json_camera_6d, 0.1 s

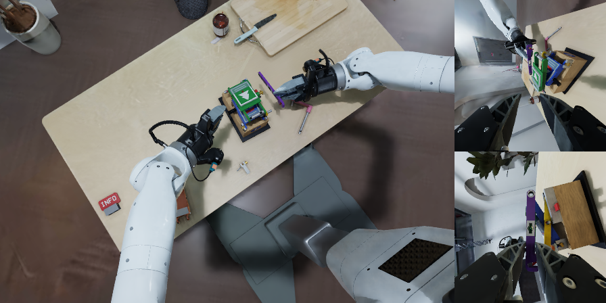R 151 -162 782, -96 27 5, 15 38 91, 14. L -16 -102 712, 53 -66 53, -23 48 84, 33. Camera 903, 0 -17 -99
{"right": {"position": [0.151, -0.162, 0.782], "rotation": [-0.226, -0.884, 0.410, 0.154, 0.383, 0.911], "gripper": 0.014}, "left": {"position": [-0.016, -0.102, 0.712], "rotation": [0.815, 0.570, -0.103, -0.231, 0.483, 0.845], "gripper": 0.033}}

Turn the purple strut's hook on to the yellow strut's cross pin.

{"right": {"position": [0.146, -0.160, 0.787], "rotation": [-0.216, -0.883, 0.417, 0.161, 0.389, 0.907], "gripper": 0.000}, "left": {"position": [-0.016, -0.101, 0.713], "rotation": [0.816, 0.569, -0.105, -0.230, 0.486, 0.843], "gripper": 0.034}}
